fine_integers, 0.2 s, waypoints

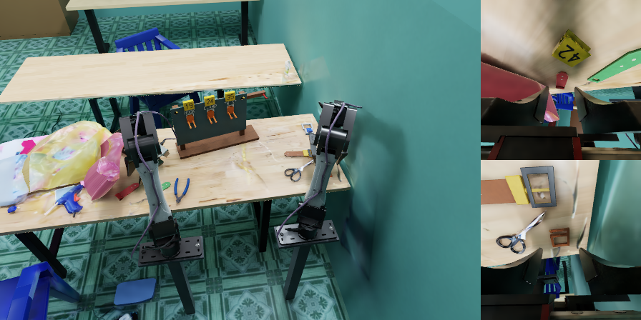R 283 -389 56, 13 -6 -99, -15 -99 4, 82. L 316 363 47, -10 28 -96, -68 -72 -14, 57. Camera -539 74 974, 69 -10 -72, -14 -99 0
28319,-38893,5616,30752,-2225,2120,8153,31649,36258,4684,-27017,10551,2882,5667

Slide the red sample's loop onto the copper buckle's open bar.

27392,-39020,2184,31282,-1059,592,8228,30755,37559,1908,-27037,11947,4196,5656
